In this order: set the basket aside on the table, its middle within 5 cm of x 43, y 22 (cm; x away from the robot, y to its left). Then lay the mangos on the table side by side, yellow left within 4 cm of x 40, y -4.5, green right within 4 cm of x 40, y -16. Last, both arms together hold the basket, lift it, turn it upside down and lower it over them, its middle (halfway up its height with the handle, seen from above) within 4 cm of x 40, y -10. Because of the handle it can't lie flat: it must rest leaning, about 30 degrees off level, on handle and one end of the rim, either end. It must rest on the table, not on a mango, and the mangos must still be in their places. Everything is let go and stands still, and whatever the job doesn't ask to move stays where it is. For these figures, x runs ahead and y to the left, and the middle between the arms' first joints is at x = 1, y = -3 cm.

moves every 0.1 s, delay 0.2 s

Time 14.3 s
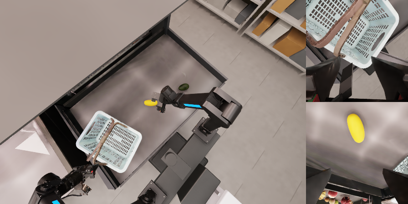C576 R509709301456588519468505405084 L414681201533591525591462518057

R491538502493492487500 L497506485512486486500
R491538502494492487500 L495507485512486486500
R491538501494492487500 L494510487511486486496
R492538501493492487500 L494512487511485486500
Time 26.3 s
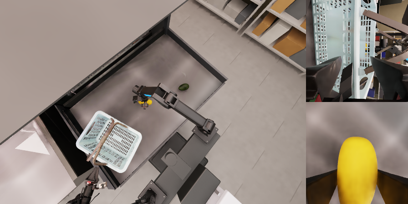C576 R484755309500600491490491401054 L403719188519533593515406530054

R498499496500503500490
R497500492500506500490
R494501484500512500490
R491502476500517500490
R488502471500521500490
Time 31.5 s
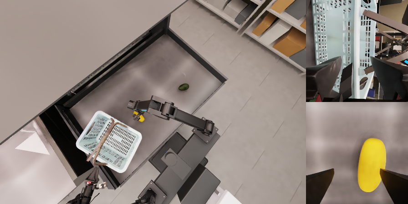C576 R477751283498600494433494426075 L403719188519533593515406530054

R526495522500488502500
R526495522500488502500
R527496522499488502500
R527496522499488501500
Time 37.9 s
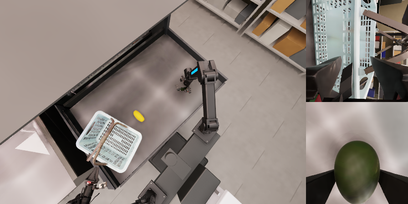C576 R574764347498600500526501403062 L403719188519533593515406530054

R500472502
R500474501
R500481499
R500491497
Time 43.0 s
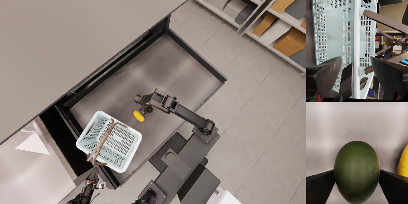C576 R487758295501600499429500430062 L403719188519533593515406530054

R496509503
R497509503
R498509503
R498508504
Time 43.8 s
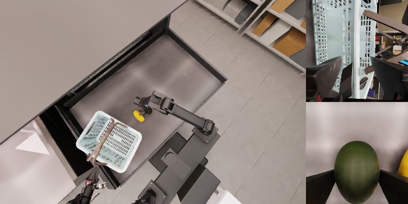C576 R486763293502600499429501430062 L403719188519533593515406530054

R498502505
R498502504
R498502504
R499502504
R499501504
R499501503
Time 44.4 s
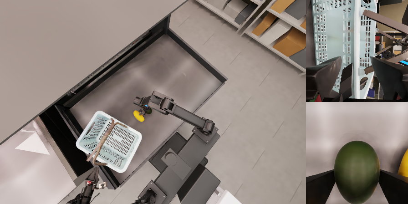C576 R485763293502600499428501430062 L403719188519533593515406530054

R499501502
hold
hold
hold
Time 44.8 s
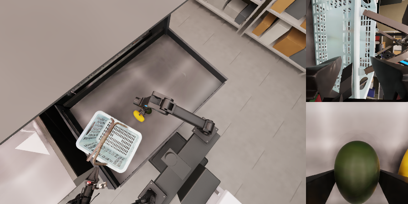C576 R485763293502600500429502430062 L403719188519533593515406530054

R499501501501500500522
R499501501500500500522
R502500499500500500516
R502497497
R502497497
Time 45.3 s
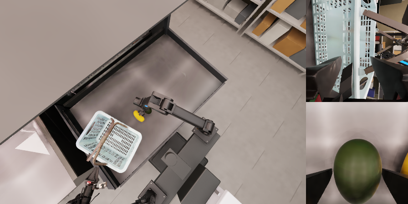C576 R485765294501600502428502430082 L403719188519533593515406530054

R501497498
R500498498
R502493499
R502486500
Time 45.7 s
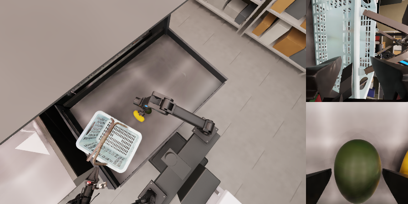C576 R485764294501600502428502430083 L403719188519533593515406530054

R499471500498500500500
R498461500498500501500
R493463495493498504500
R488472490489497507500
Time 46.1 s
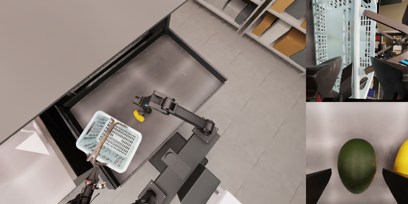C576 R485756294501600500428501430083 L403719188519533593515406530054

R483480485484496509493
R479483482483496511493
R475483481482496512492
R473482482482495513500
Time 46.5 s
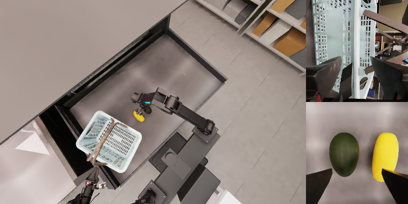C576 R480746290492599486430485430079 L403719188519533593515406530054

R474482482482495514494
R477484481482495513500
R478485481482496512494
R477484480482496513500
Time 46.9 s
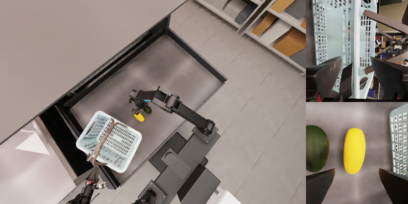C576 R470739285477591464438458434071 L403719188519533593515406530054

R477483481482495514494
R477482481481495514500
R478481481481495514494
R478481481482496514500
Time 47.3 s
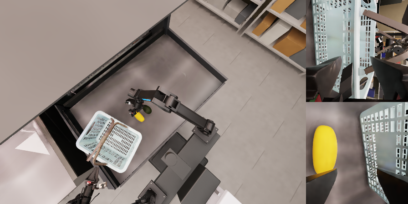C576 R461732278465576444449435444063 L403719188519533593515406530054

R478481481482496514494
R477481482482496514500
R479481481482495514494
R482481481483495513495
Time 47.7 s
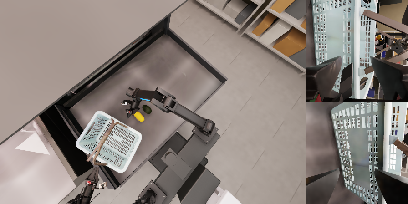C576 R453726273456555429463417459056 L403719188519533593515406530054

R487485486487496510500
R491489491490497507500
R496494496495499504500
R499497498497499502500
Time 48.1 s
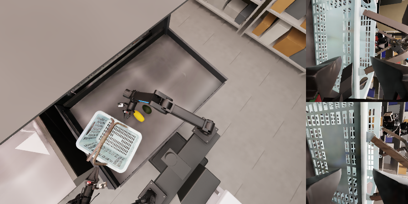C576 R447720268454535418477406473051 L403719188519533593515406530054

R500499499
hold
hold
hold
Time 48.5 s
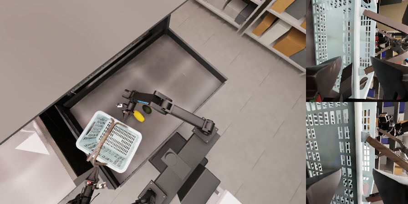C576 R446719267454532417479405476051 L403719188519533593515406530054

hold
hold
hold
hold
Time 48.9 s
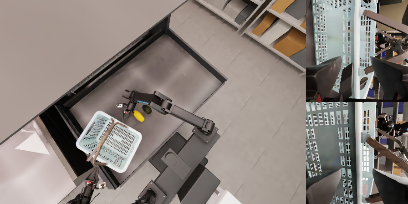C576 R446719267454531417480405476051 L403719188519533593515406530054

hold
R498501498 L503503505503500498495
R496502495499500501500 L507505509505500497495
R494503490498501501495 L511507516508500496494
R494505486498501500495 L512507521510499496500
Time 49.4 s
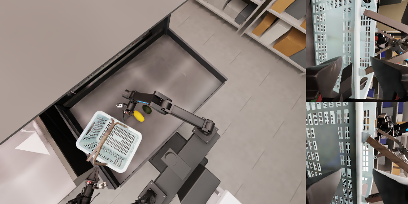C576 R446719267454530417481405476051 L404719189519531593513405529051

R492504484499500500495 L508506521507499497495
R489501485 L504503519503499499500
R491501489 L500502515
R494502491 L499501511
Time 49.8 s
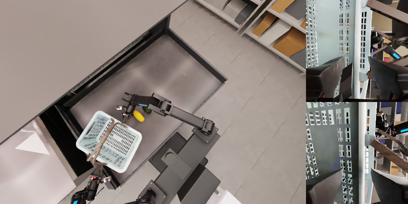C576 R443722262453528416482404478045 L408723196520522595508402521045

R497502496500501498460 L498499506501499501460
R499502499500501498460 L497498502501499500460
R500501501500501499470 L497498501500499500471
R499504502502502498490 L499500500500500501490
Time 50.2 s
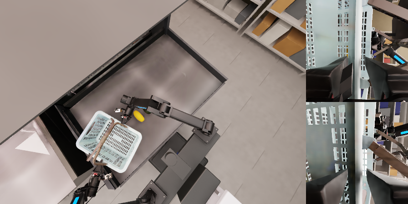C576 R441721258454527415483404479020 L409723199520521596508402520020

R499505502502502497490 L498500500500501502490
R499505502502502497490 L498500500500501503490
R500497502502501497490 L499493501
R501490502503501498490 L500486501
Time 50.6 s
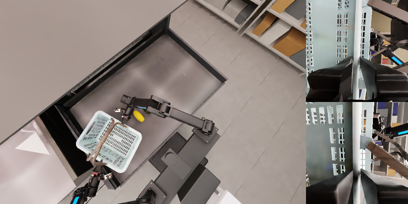C576 R442721258454525415484403480011 L409723199520521596506402520011

R502476504503501499490 L501473503500502503490
R502468506504501501490 L501463504501502505490
R502471506504501502490 L501466505501503506490
R504479506503501502490 L502474504501503506490
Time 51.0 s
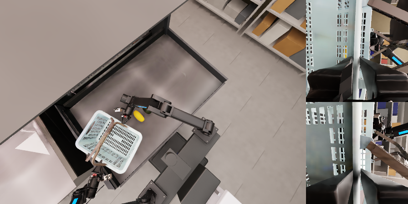C576 R443715258454526415483404480011 L409717200520521596505402520011

R503492504 L502487502500503505490
R501498503 L501494501500502504490
R500501502 L501497500499502504490
R500501502 L500497500499502504490
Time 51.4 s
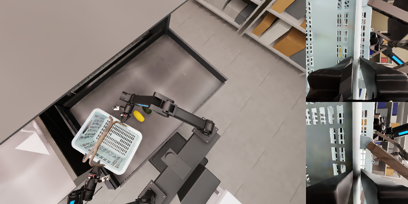C576 R443707259453527416485404478011 L410709201521520596508402519011

R500501502 L500498500500502503490
R500501502 L499498500500502503490
R499501502 L499499500500501503490
R499502502
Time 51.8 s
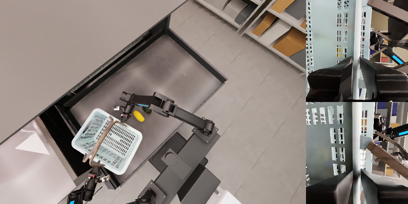C576 R444707259453526416485404478011 L410709201521520596508402519011

R499502502
R499502501
R499502501
R500501501
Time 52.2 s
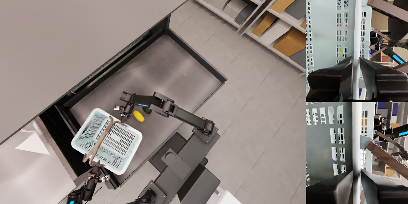C576 R444707259453527416486404477011 L410709201521520596509402519011

R500501501
R502496503501501500490 L502495502500501502490
R505491505502500501490 L504490504501502503490
R511481510504500504490 L509481509502505505490
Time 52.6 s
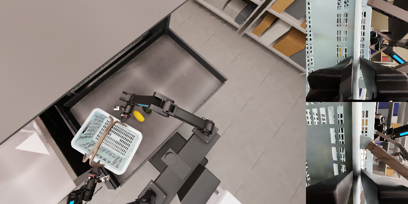C576 R444707259453527416486404477012 L410709201521520596510402519011

R517474513504500506490 L515475513502507507490
R522470517505499510490 L519471517503509510490
R525470519507499513490 L521471519504510512490
R528474519508498514490 L522477520505511513490
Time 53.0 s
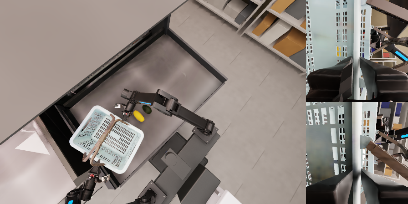C576 R448700263451530418490405472012 L413701205525519595519403515012

R528478518509497516490 L521482520506511514490
R528484516510497517490 L521487519506511516490
R528486515510497518490 L520490519507511517490
R525489514511497519490 L517493517508510518490
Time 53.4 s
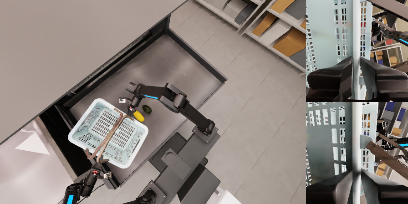C576 R458692270447531421505408461012 L422693213535518592537407505012

R523491514511497520490 L516496516508510518490
R520493512512496520490 L515499515508510518490
R519495511512496520490 L513501514508510519490
R517496510512496520490 L511503513509509519490
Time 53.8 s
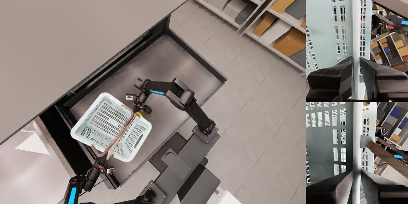C576 R467690276443531424524418448012 L428691220544518588556418489011

R516497509512496520490 L509504512509509519490
R514498508513496520490 L508506512510509519490
R512498508513497520490 L507507511510509519490
R510499508513497521490 L506509511510508518491
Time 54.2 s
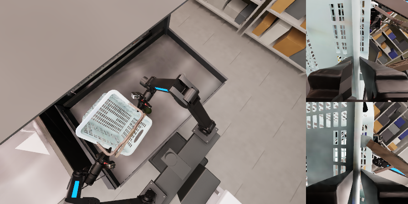C576 R475691280440532427542434437011 L433691225550520584571435473011

R509499509512496521490 L505510511509508518491
R508499509512496521490 L504510511510507518491
R508499508512497521490 L503510511510507518491
R507500507512497521491 L502510511510507518491
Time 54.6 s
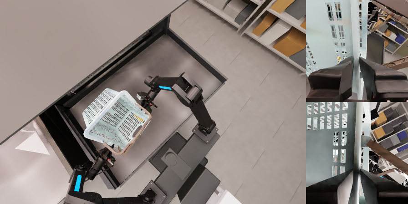C576 R479694283438534430556457429010 L435694229555522581580459457010

R506498509512497522491 L502510512511506518492
R505498509512497522491 L501510512512506518492
R505497509511497522492 L501510512512506517492
R505498509511497523492 L500510513512506516492
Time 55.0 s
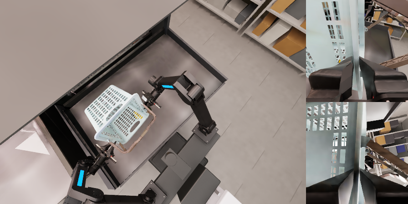C576 R484699286435536433565481426009 L437697234558525578582485444009

R506498509511497523492 L500510515512505517492
R506499509511498523493 L500511516513505517493
R506499510511498523493 L500511516513505516493
R506500510511498523493 L500511517513506515493
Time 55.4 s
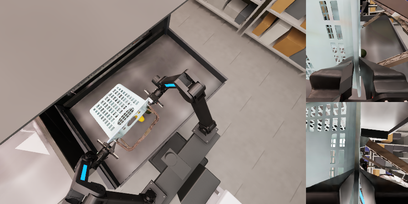C576 R487704290431537438569508428007 L439701239560528575575512435008

R507500510511498522494 L501512518514506515494
R508502511512498522494 L502513519514506515494
R509504512513498522494 L503515520514506515494
R510507512514499522494 L503517521515506514494
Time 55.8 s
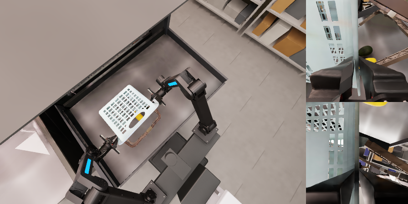C576 R491709295427537443568533434007 L441705245562530573562537431007

R511509512514499521494 L504519522515506514494
R511512513514499520494 L505523522515506514494
R512515513514500520494 L505524522514506513494
R511517512512501518494 L505528521513506511494
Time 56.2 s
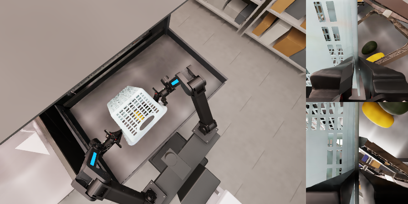C576 R496717301422536449562556445006 L444713253564531570545559433007

R510518511511501517494 L505529519512506510494
R508520509509500515494 L505531516511504508494
R507521507508500514494 L504532514510503507494
R504518505505500513494 L502530511508502504494
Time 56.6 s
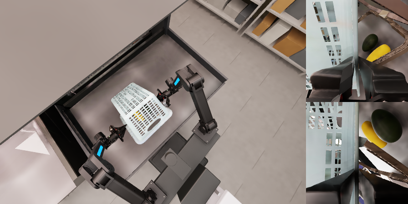C576 R502729306418536456554572457006 L447724260565533568527574438007

R501514503502500511494 L500526508506501502495
R499509501500500510495 L500521505505501501495
R498499499499500509495 L499511503504500499495
R498497499498500509495 L499509502503499499495
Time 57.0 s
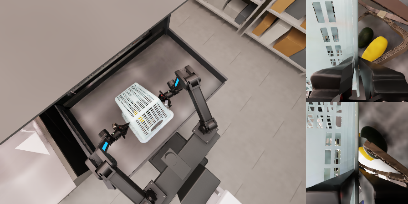C576 R504741308416536460551579464006 L449736264566534567519579442006

R498497500497500509495 L498509502503499499495
R499499498497500509495 L499510501503499498495
R498496498496500508495 L499508501502499497495
R497494498496500508495 L499506501503499498495
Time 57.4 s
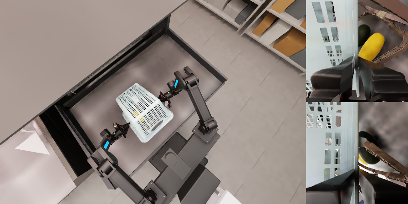C576 R505745309415536461550580467006 L450741264566534567517580443006

R498493497495501508495 L499504500502499497495
R499495496495501507495 L499505500502499496495
R499496496494501506495 L500506499501499496495
R499496495493501505495 L501506498500499495495
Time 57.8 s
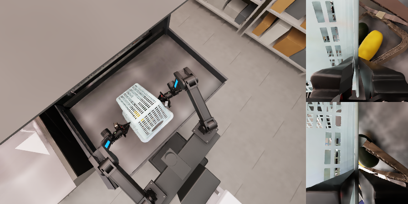C576 R504747310415535462548582469006 L449743265565534568515582445006

R500495495493500505495 L501504498500498495495
R500496495494500504494 L501504497500498496495
R500496494495500503494 L501503497499498496495
R500496494496500503494 L501503497499499496495
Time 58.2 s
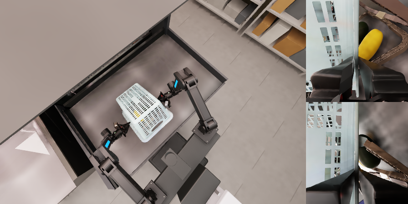C576 R504747310414532461545583468006 L449744265566533568515583446006

R500496495496501503494 L501504497499499496495
R500496495496501503494 L501504497499499496495
R500496495496500502494 L501503497499499497495
R501497495497500502494 L501502497
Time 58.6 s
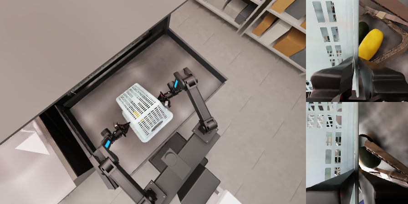C576 R504747310413531461545583467006 L449744265566532568516583446006

R501497495497500502494 L502502498
R500497496 L502502498
R500497497 L501502499
R500498498 L500502499
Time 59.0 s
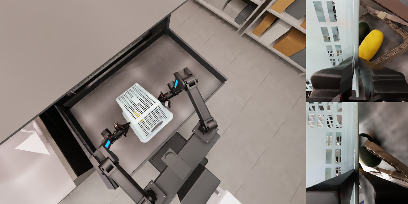C576 R504747310413530461544583466006 L449744265566530569517583447006

R499498498
R499498499
R499498499
R499498499
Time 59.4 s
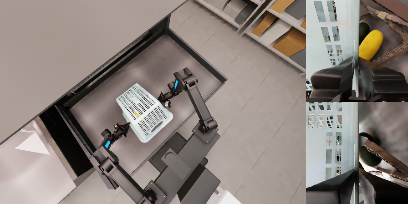C576 R504747309413529461543583465006 L449744265566530569518583447006

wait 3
R500499500500500500529 L500501500499500500530
R500499500499500500529 L500501500499500500530
R499500502502500500522 L501497501501500499522
R499501504504499500505 L501494502
R499501504504499500500 L501494502
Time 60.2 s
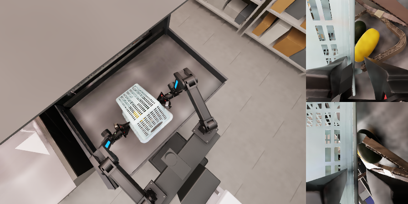C576 R505746308412528460543582461032 L449746264565533568517581444033

R499501503 L501495503
R500501502 L500496502
R505500507501502500500 L495496498501498500500
R510499510501504500500 L490497493501496500500
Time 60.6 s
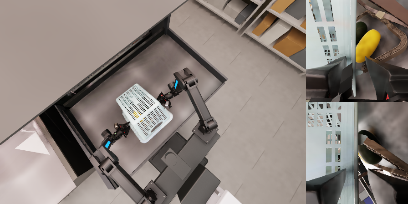C576 R505747308413528460543582463035 L449746264566532568518581445035

R518495516500507500500 L479493486501493500500
R523490520500509500500 L474489482500491500500
R524476520500510500500 L473475482500490501500
R522465518500509500500 L475464484501490501500
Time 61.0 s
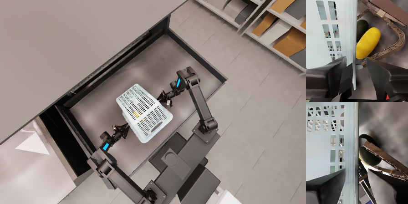C576 R509745313410528466541583461035 L445744261562531572522581446035

R516467514500507500500 L480467489501493501500
R513475509499505500500 L484474491500495501500
R507488502 L494488494
R502496499 L498497497
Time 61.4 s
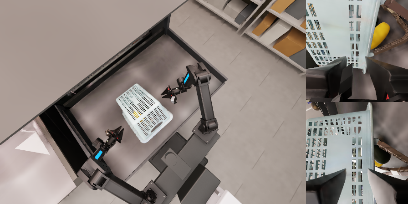C576 R517734320407528477536583458035 L436732255553531579527582450035

R501499498
hold
hold
hold
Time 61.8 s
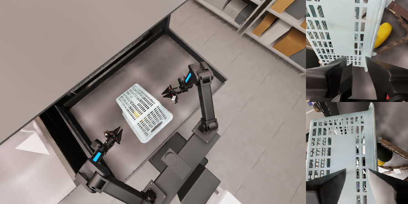C576 R518732320407528478536583457035 L435730254552531580528582450035

hold
hold
hold
hold
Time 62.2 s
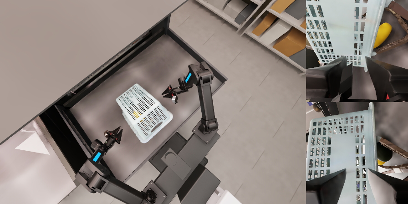C576 R518732320407528478536583456035 L435730254552531580528582450035

hold
hold
hold
hold
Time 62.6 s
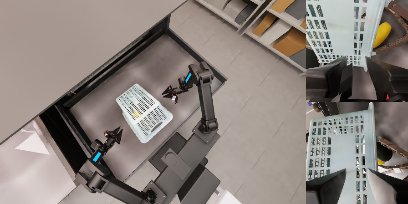C576 R518732320407528478536583456035 L435730254552531580528582450035

hold
hold
hold
hold
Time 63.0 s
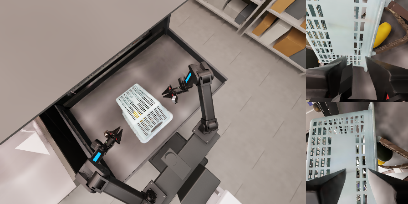C576 R518732320407528478535583456035 L435730254552531580528582450035

done
